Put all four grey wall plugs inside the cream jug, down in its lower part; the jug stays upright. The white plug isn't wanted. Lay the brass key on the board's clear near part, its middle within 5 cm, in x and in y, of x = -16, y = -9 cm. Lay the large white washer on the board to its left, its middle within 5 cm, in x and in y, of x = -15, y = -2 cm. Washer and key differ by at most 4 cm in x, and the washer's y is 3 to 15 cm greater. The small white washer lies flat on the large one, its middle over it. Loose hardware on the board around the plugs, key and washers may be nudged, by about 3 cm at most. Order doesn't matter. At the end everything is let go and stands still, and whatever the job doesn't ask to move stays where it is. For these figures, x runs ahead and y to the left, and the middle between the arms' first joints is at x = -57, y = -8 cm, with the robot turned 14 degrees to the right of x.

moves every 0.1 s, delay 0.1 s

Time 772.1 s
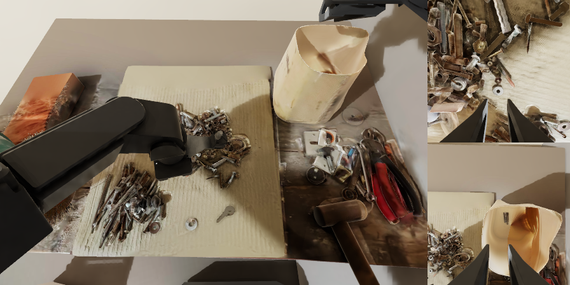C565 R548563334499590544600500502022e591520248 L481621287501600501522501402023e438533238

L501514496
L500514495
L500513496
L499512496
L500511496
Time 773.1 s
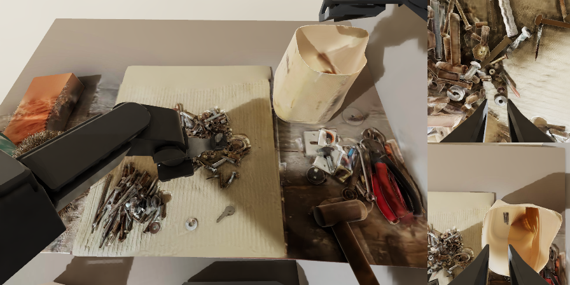C565 R548563334499590544600500502022e591520248 L482625288502600502522501403023e440536238

L500508495
L500507495
L500506496
L499504498
L499503498
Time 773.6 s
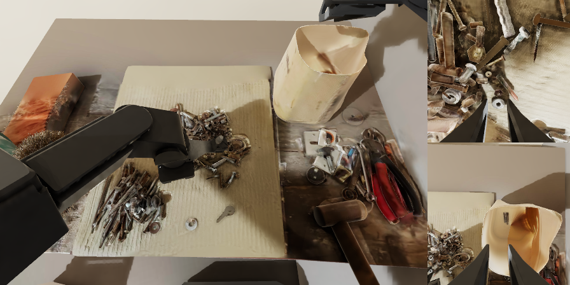C565 R548563334499590544600500502022e591520248 L482626287502600501522501402023e440536238

L499503498
L499503498
L499503498
L499503498
L499503498
L499503498
L499503498
L499503498
L499503498499500501495
L499502498499500501495
L499502498500500501495
L499502499500499500495
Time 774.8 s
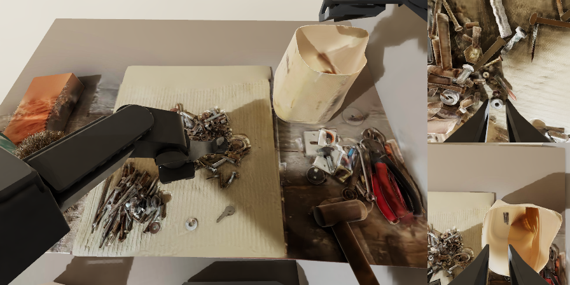C565 R548563334499590544600500502022e591520248 L482626287501600500521500402019e440536238

L499502499500499500495
L498502500500499500495
L498502500500499500495
L498502501500499500495
L498502501500498500495
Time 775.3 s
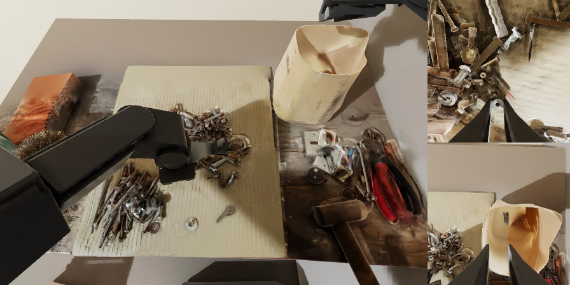C565 R548563334499590544600500502022e591520248 L482626286501600500520500402014e440536238

L498502501500498500495
L498502501500498500507
L498502501
L498502501
L498502501
